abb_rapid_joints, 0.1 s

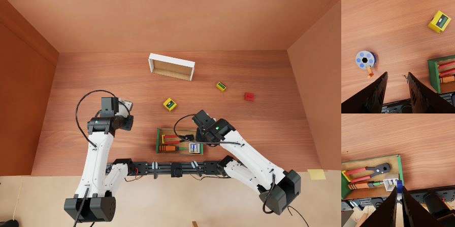R joints 38 68 49 -69 0 49, 144 -139 110, 2 2 -100, -20 -98 -2, 10. L joints 0 64 53 -60 5 15, 234 240 150, 33 -8 -94, -25 -97 -1, 41. Camera 39 25 878, 30 0 -95, -1 -100 0
T_ROB_R: MoveAbsJ [37.6,68.1,49.4,-69.5,-0.3,48.6], vmax, fine, tool0;
T_ROB_R: g_MoveTo 9.5;
T_ROB_L: MoveAbsJ [0.1,63.6,52.9,-60.0,4.9,15.0], vmax, fine, tool0;
T_ROB_L: g_MoveTo 41.1;

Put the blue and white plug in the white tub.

T_ROB_R: MoveAbsJ [46.0,68.8,48.4,-69.6,-1.8,53.3], vmax, fine, tool0;
T_ROB_R: g_MoveTo 0.0;
T_ROB_L: g_MoveTo 40.3;
